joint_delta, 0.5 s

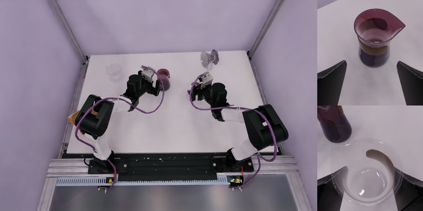R joints 17 89 31 43 -11 -3, 392 -150 110, 84 48 -24, 49 -87 -1, 69. L joints -26 103 50 39 11 3, 441 69 109, 77 -59 -24, -60 -80 1, 85. Camera -171 23 939, 48 3 -87, -1 -100 -4

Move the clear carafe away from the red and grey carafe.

R501495498502497499459 L497501507501500504500
